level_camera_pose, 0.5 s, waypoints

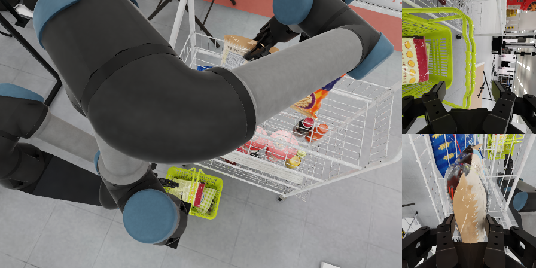R 150 620 483, -49 86 11, -34 -8 -94, 42. L -138 1360 188, 91 35 -19, 35 -94 -7, 68. Camera 1710, 0 94 33, 100 0 0
R537655371451586511466492406042 L466840297591535481535406493068

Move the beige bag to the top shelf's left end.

R513658381451586511466493406003
